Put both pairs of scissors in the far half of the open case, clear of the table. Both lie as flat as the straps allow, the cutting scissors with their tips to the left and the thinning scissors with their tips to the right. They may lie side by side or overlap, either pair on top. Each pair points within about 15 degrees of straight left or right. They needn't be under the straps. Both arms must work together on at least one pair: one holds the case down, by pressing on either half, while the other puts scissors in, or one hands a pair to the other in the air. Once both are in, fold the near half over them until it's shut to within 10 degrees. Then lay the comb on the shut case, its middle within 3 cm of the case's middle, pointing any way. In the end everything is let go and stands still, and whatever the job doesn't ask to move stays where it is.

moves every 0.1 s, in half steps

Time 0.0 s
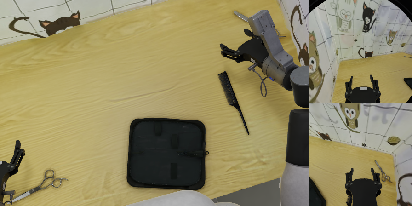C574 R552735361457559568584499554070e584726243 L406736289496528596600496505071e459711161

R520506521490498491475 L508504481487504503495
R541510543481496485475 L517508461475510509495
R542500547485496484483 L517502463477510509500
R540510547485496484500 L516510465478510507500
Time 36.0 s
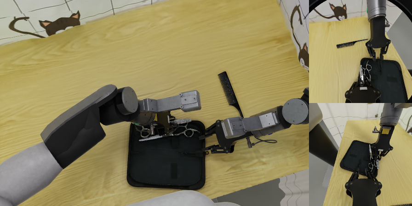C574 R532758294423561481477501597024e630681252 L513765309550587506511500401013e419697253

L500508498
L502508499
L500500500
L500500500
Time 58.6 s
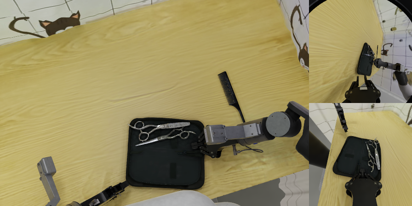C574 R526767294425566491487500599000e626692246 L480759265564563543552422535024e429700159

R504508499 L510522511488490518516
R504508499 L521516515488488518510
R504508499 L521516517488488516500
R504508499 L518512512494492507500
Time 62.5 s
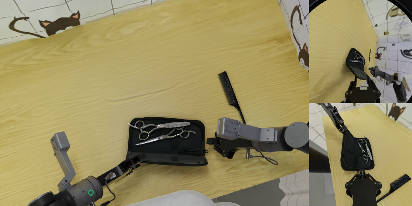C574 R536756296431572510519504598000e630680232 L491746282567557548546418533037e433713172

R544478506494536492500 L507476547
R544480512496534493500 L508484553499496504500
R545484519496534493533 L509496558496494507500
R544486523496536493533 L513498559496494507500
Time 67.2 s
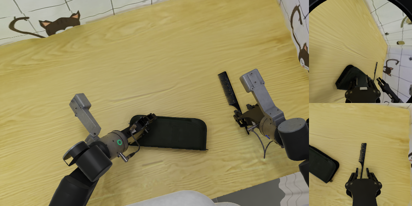C574 R561761319479587545590500543031e612704218 L497757308550572548553431549037e430723206

hold
L500488500
L500474500
L469452501502496499500
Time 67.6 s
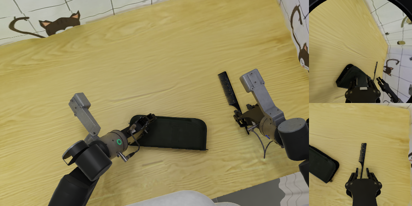C574 R561761319479587545590500543031e612704218 L496754307550573547553432550037e429723207

L440440502502492499500
L419460504502490500500
L425478505502492500500e448472484
L434490501501494502500e450470484
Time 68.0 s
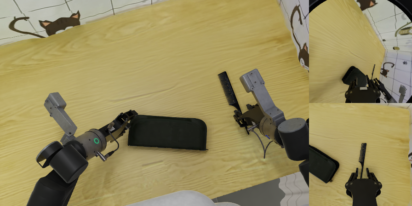C574 R561761319479587545590500543031e612704218 L483747308548572550550431552037e423719204

L456492502
L469494503502496500500
L470498503
L467500502500496500500
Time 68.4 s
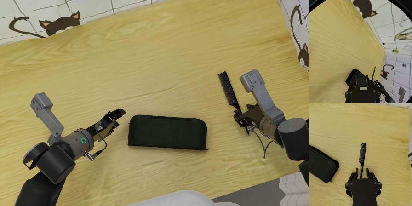C574 R561761319479587545590500543031e612704218 L476746308546572552549431553037e418716202

L471500501
L479500501e483486494
L482500500e482488496
L482500500500498500500
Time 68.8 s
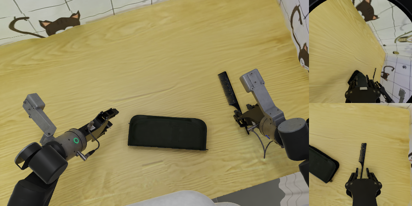C574 R561761319479587545590500543031e612704218 L472747308545572552548431554037e416714201

L483500502
L484500500
L488500499
L494500501
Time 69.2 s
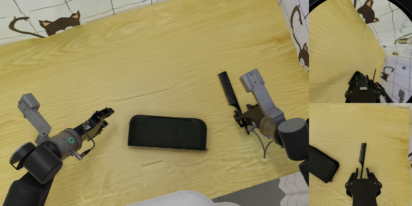C574 R561761319479587545590500543031e612704218 L469747309545572552548431554037e415713201

hold
hold
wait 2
R498504500
R498510500
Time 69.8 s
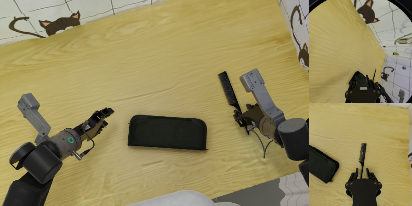C574 R561761319478587545590500543031e612704219 L469747309545572552548431554037e415713201

R499512498
R501514496500502500500e516484504
R501514496e521480507
R502518492
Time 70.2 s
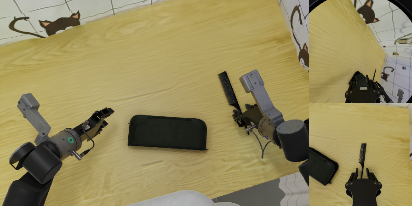C574 R561763319478586546591501542031e614702219 L469747309545572552548431554037e415713200

R499516494
R501516496
R501514496e518484510
R501514496e522480513
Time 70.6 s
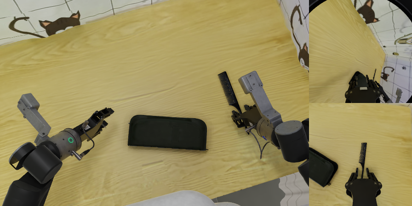C574 R560765319478586546591501542031e616701220 L469747309545572552548431554037e415713200

R503518495
R501516494
R501514494
R501512496e514486510
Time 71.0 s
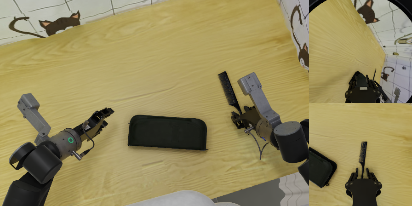C574 R560767319478586546591501542031e617700222 L469747309545572552548431554037e415713200

R501512496e518482512
R501514494
R501514494
R501512494
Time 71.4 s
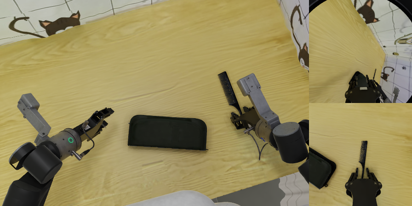C574 R560768319478586546591501542031e619698223 L469747309545572552548431554037e415713200

R500500500
R500500500500500500500
hold
hold
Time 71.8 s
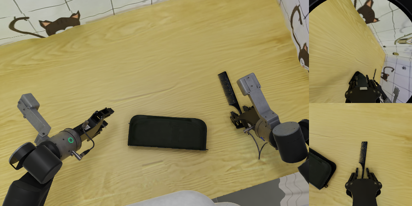C574 R560768319478586546591501542031e619698223 L469747309545572552548431554037e415713200

R503508497500500500486
R502512499500500500486
R501510496498500500490
R499506494
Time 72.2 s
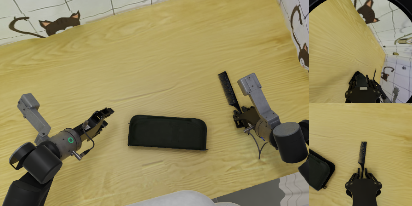C574 R561769320478586547591500542018e619698223 L469747309545572552548431554037e415713200

R497506493
R497506493
R499506494
R497506493
R497506493
R497506493
R497506493
R499506494
R499508494496498499500
R499510494495498497500
R499508494
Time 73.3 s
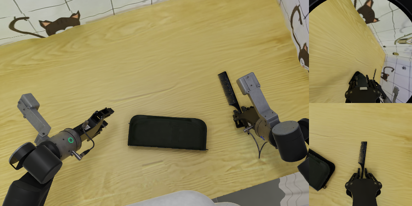C574 R560769320479586546591500542017e619699224 L469747309545572552548431554037e415713200

R499508494
R499508494496500499483
R499508494496500499483
R501506496498500500492e507492504
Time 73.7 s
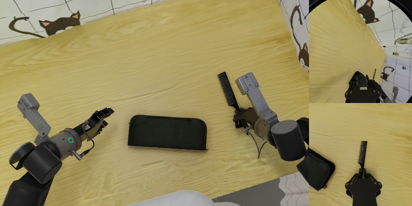C574 R560769320479587545591500542007e619699225 L469747309545572552548431554037e415713200

R501506496500500500493e507492504
R503506495498498500493
R503506495498500500493
R503506495
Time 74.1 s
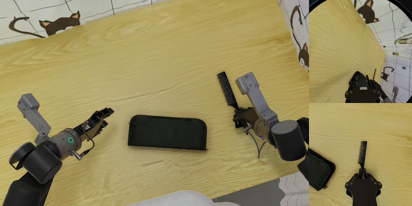C574 R560769320478587545591500542007e620698225 L469747309545572552548431554037e415713200

R503506495
R503488495
R503472495
R500436500
R501410504e510488502
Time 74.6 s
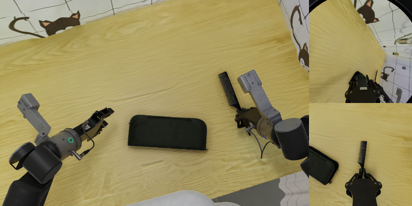C574 R560761318478588543591502542007e620698224 L469747309545572552548431554037e415713200

R501436506e511488507
R504476507
hold
hold
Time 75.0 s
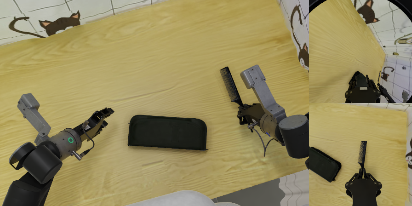C574 R560756319479587544591501542007e621696226 L469747309545572552548431554037e415713200

hold
R474490512502484499493
R447484525502468499493
R460486521502476499493e532466573
R460486519505478497493e531456577
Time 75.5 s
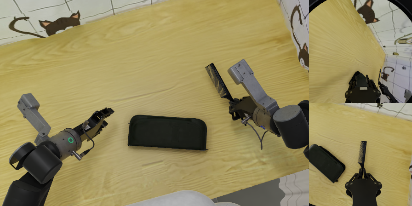C574 R552754322472586542583500555007e625692237 L469747309545572552548431554037e415713200

R443488513503468497493
R456490510502476499493
R457488508504476499493
R439490498502468499493e506462578
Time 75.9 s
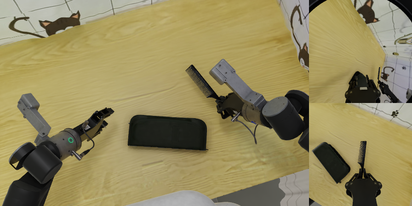C574 R542752323465586536571499571007e628687249 L469747309545572552548431554037e415713200

R456490502502478499493e505460565
R460490495505478497493
R444494483505468497493
R454494485502476500493
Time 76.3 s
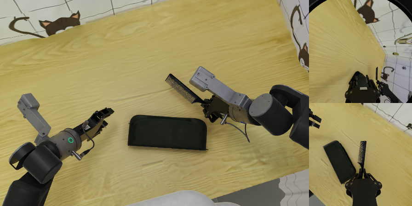C574 R532751320460586531557497582007e627684260 L469747309545572552548431554037e415713200

R458496480504478501493
R451502464504470499493e491500529
R460500468500478500493e494496525
R471500473502480500493
